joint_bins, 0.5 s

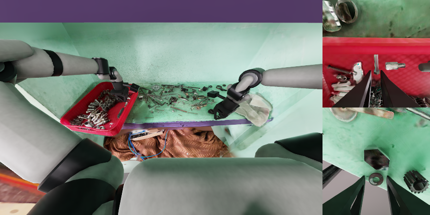R joints 29 130 49 -133 123 58 7, 406 -248 12, 8 5 -100, 54 -84 0, 38. L joints 39 145 51 -105 46 7 -64, 531 282 17, -2 -7 -100, -99 15 1, 16. Torso joints 677. Base. Camera 66 64 434, 69 -1 -72, 0 -100 1

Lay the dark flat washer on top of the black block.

128 130 128 128 127 127 126 60 128 128 128 128 128 128 128 49 128 128 128 128
